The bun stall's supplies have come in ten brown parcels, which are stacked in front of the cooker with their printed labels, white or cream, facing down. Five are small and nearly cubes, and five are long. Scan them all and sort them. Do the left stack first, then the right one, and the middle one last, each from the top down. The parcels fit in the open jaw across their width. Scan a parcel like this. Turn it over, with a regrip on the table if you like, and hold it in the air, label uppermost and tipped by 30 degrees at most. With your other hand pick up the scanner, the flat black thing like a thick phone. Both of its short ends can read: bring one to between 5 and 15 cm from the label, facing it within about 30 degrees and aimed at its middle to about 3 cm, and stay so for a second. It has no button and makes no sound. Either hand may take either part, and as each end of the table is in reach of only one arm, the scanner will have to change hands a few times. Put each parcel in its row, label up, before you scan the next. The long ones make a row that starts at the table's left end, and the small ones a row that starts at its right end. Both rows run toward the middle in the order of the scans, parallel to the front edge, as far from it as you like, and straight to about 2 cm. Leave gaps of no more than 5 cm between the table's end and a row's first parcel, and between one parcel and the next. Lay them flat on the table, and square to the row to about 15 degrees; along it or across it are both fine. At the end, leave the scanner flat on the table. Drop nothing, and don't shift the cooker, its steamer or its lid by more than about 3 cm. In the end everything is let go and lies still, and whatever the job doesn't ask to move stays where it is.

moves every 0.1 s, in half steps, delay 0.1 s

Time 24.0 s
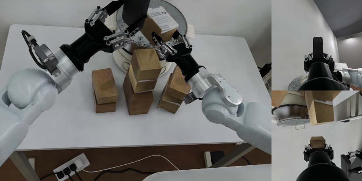C556 R541636403446487583418484445067e659644294 L516599374572466561565500424062e418628249

R669574569494522501490e510528415
R684582558495522498490e511522412
R696588543494524496490e510518411
R705592525490524494490e510510411
R708590508491522491490e511504412
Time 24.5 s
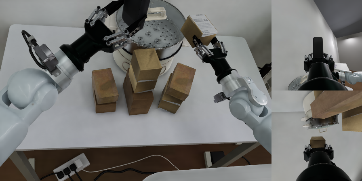C556 R584653419462490592410483461067e662650274 L516599374572466561565500424062e418628249

R710588489491522491490e510498415
R710584474491520491490e509494418
R701576460490518489490e510488424
R694566450490518489490e510484429
R679554442492516488490e508482434
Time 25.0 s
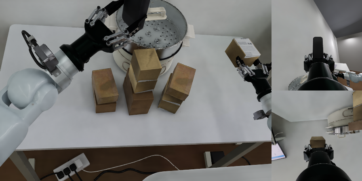C556 R634671414477499597403489477067e664649255 L516599374572466561565500424062e418628249

R665544438492514488490e507480441
R649536437492514488490e508480447
R629526440493512490490e507480454
R605518447494508492490e504482462
R585512455495506494490e504486471
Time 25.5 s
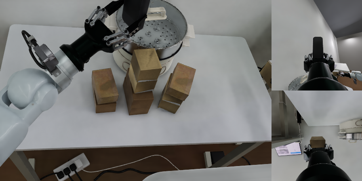C556 R671680400487506599401497487067e666645242 L516599374572466561565500424062e418628249

R561508466496504495490e503488479
R534504479e501492488
R514500493e500496496
R504498498
hold
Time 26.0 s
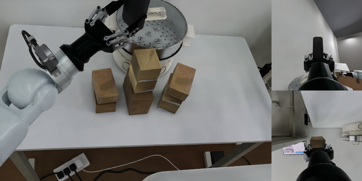C556 R682682394490509599401500490067e666643238 L516599374572466561565500424062e418628249

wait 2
R500528500
R500558500
R500578500
R498576501
R499572503
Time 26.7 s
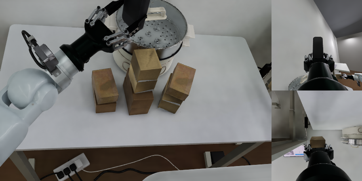C556 R682691394489509599401500489067e664646241 L516599374572466561565500424062e418628249

R499572503
R499574503
R497570504
R497560504
R498532505e469528519
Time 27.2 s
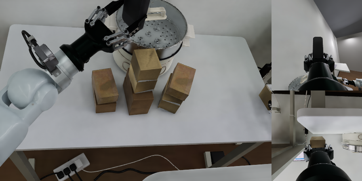C556 R682710394489509599401500489067e658654249 L516599374572466561565500424062e418628249

R497526504501502502514e470526517
R499526503
R496532500
R496528502500500500492
R496522500500500500489
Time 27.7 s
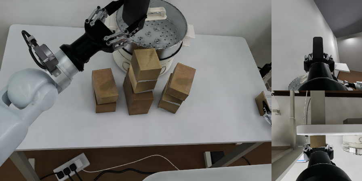C556 R682717394490509599400500490078e653659253 L516599374572466561565500424062e418628249

R496520495500500500492e479516508
R494522492e476518505
R496524491
R495528489
R495528489
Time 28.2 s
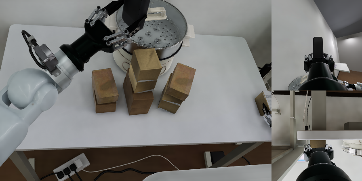C556 R682718394490507599400501490071e650661256 L516599374572466561565500424062e418628249

R495526489
R495524489
R496522491
R494520492
R494518492
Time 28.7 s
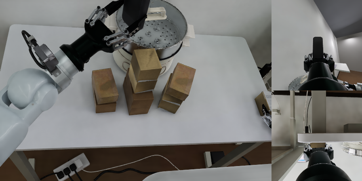C556 R683720393490507599400501490071e650661256 L516599374572466561565500424062e418628249

R494518492
R495516494
R495514494
R496512495
R496510495
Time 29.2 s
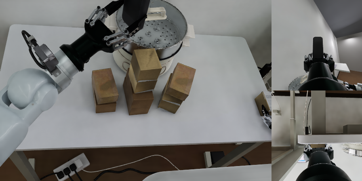C556 R683721393491508599400501491071e650662256 L516599374572466561565500424062e418628249

R496510495
R496508495
R496506497
R496504497
R497504499
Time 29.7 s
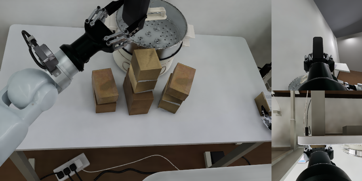C556 R682721393491508599400501491071e650662256 L516599374572466561565500424062e418628249

R497502499
hold
R496502500498500501513 L513518496500506500490
R496502500500500500513 L527536491500512500490
R499472485503500501509 L534546492499514498490
R508440471 L532544493499512498490
R512428461 L530542494499512498490
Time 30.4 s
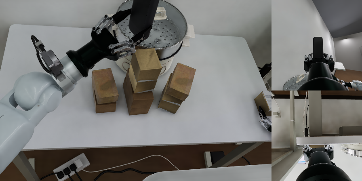C556 R681721390490509599400499490082e650661252 L522606372576466555559500419062e420632251

R513428458e504482427 L528540493500512500490
R508444471e495490449 L519528498500508500490
R507440474 L519526498499508498490
R503436470 L522530496500510500490
R508434470 L522532496500508500490
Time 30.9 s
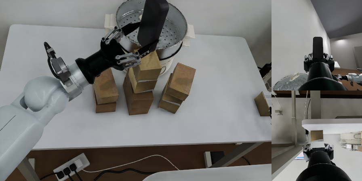C556 R682707382490509599400499490082e651657238 L528614370581466548551500414062e424638255

R506462484496504542500 L524532495500510500490
R505482497493508586500 L531540490499514498490
R503482505493510601500 L532546493499514498490
R505484506494512603500 L532546493498512501490
R506484508494512603500 L532544493498512501490
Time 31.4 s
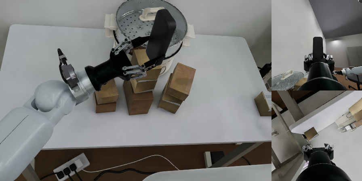C556 R682702378489511599419441498082e649657233 L536624367586466539541500409062e429644259

R505488506493512601500 L534544492500514500490e534534519
R508486507493514601500 L534546492499514498490e536536520
R508486507492514602500 L533544495499514498490
R508486507494512603500e482514513 L532546493500514500490
R508484507496512602500e504500503 L534544492500512500490
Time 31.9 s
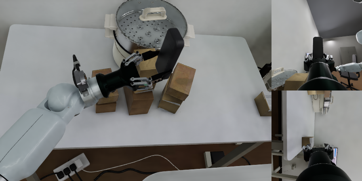C556 R682703378489511599493401511082e641663236 L543634365590466528530500405062e435650263

R502496504490508607500 L534546492498512501490
R499492503489508614500 L536546491497514499490
R473488500490498580500e528478484 L529540495499512498490
R447488497491486546500e534472479 L525534497500510500490
R439492494491480513500 L522530496500510500490
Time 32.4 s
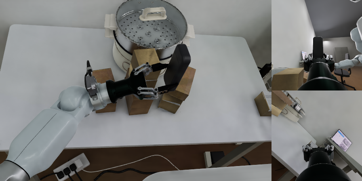C556 R680701378488510599570430515082e643662235 L552645362592466517518500402062e443655270

R446492495493482503500 L524528495500510500490
R437486495494480505500 L522526496498508501490
R429484495491476509500 L518522496498506501490
R429482495491476509500 L516520497499506498490
R433476495492476506500 L510512497e519512506
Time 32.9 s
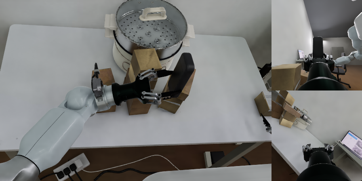C556 R664701376470516594572439533082e648657231 L557652361594466510511500401062e447657273

R430472494493476508500 L504504500
R433468495493476508500
R435466494492476506500
R436460496492476506500
R436458496493476508500
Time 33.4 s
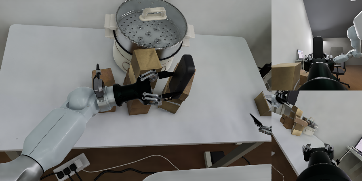C556 R649697373452519586569447550082e654652230 L558652360593466509510500401062e449658274

R437454495493476508500
R437452495492476506500e520488515
R437448495492476506500e518492518
R439442498495476509500
R439442498495476509500
